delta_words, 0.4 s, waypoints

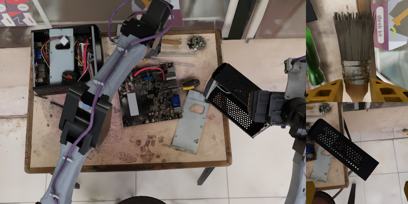R 271 752 211, 3 88 47, 100 -1 -6, 93. L -6 1019 480, 5 92 40, 11 -40 91, 25. Camera 1052, 0 96 27, 100 0 0

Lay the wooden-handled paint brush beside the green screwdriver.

R right 0 L right 6 down 9 away 5 tipaway 2 tipleft 1 close 25
